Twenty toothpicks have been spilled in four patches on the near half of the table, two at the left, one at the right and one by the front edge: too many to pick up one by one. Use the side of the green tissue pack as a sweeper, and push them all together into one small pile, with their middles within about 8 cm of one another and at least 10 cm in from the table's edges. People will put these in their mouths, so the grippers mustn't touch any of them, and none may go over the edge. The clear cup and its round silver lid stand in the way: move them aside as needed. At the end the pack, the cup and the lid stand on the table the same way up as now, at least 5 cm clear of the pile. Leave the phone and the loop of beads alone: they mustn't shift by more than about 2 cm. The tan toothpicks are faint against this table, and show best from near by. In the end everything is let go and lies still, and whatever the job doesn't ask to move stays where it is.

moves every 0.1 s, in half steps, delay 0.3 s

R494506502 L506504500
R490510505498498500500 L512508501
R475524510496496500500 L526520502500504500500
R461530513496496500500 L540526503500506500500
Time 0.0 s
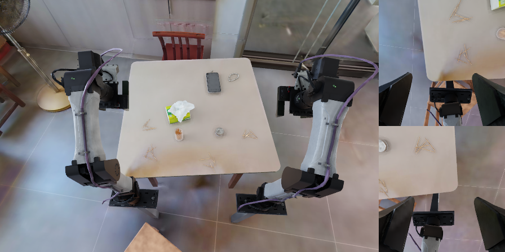C560 R590657352502588547600500495087 L427660361501588548600501497087

R449544517494496500500 L556530504502508500500
R445546520494498498500 L562528504506506502500
R445546524496498498500 L565528506510504501500
R446546526498500498500 L565530508510504501500
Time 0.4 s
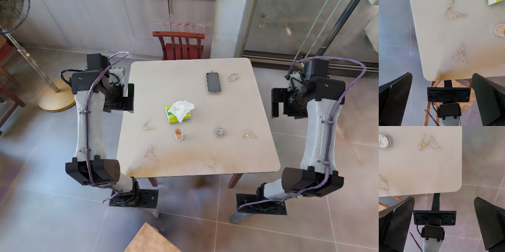C560 R583664353498591542600502500087 L433666362504590543600499492087

R448550528496500498500 L563530512510502499500
R446552528496500498500 L563530514510502499500
R446556530494500498500 L563532514510502499500
R444560532492500497500 L563532512510502499500
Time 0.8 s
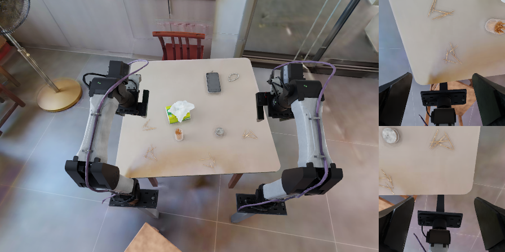C560 R573672356496593538600502506087 L445674362507591542599499485087

R444560532492500497500 L565532514510502499500
R444560530492500497500 L565532514510502499500
R444560528492500497500 L565534516508502499500
R444560528492500497500 L565540518506504500500
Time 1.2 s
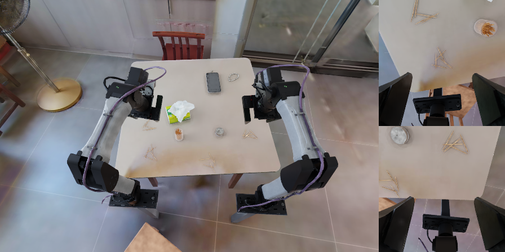C560 R563681359494594533599502510087 L456682362509591541598499480087

R444562528492498497500 L567546520504504500500
R444562526492498497500 L567550520502504500500
R443562524492498497500 L567552518504504500500
R441562524492498497500 L565552518504502500500
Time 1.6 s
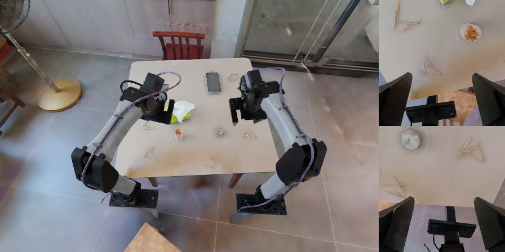C560 R553691363494596528599503514087 L467688363512590542597499474087

R443564522490498497500 L555558516504502500500
R443564522490498495500 L547564517
R463542518496500496500 L527546514
R469536518498500498500 L519540513504498500500
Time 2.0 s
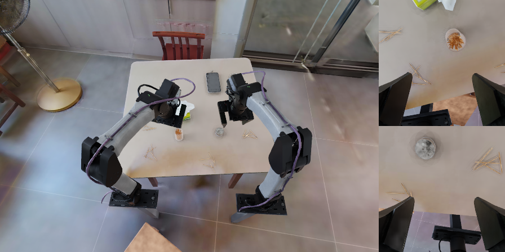C560 R543701366493597522598503518087 L478696364514590541595499469087

R475528520 L513532515506498500500
R475534518500500498500 L511536511
R481530509 L509530507
R486530505 L506522506
